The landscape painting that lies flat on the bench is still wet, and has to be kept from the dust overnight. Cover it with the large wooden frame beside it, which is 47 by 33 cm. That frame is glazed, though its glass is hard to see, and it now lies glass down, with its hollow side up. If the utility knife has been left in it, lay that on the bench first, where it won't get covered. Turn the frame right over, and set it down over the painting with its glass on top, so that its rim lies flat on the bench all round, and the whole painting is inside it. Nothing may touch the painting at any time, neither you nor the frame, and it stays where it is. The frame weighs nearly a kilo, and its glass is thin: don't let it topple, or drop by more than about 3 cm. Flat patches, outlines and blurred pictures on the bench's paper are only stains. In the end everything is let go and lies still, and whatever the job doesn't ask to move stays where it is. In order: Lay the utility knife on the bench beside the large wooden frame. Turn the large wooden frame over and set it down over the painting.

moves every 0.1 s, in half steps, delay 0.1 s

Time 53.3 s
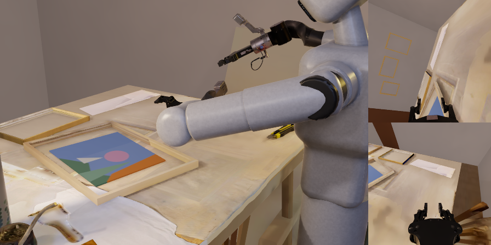C519 R537578661414547518521500598030e658551600 L480599575426517565535592516054e501572460

L502496502
L502498502
L502498502
L502498502
L502498502
L502498502
L502498502
done
